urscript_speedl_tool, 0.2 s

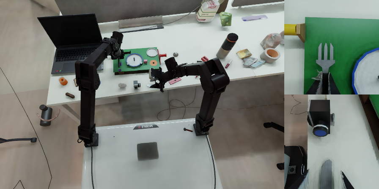R 49 856 523, -75 66 0, 1 1 100, 44. L -172 815 709, -3 90 43, 100 -1 9, 9. Camera 886, -1 89 46, 100 2 0

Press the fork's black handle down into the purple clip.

speedl(in_tool([0.000, 0.000, 0.000, 0.00, 0.00, 0.00]), a=5) # right
rq_move(129) # right
speedl(in_tool([-0.017, 0.000, 0.033, 0.00, 0.00, 0.00]), a=5) # left
rq_move(255) # left
